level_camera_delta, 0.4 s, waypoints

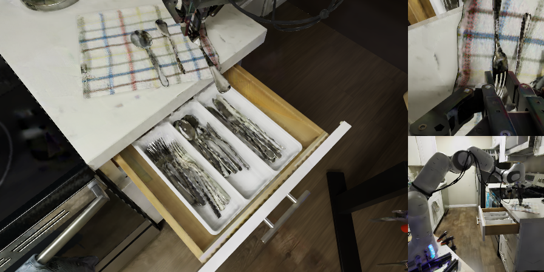R -26 372 437, -20 98 8, -90 -15 -41, 20. Camera 429, 0 89 45, 100 0 0

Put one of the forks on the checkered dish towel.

R478506552497504506480
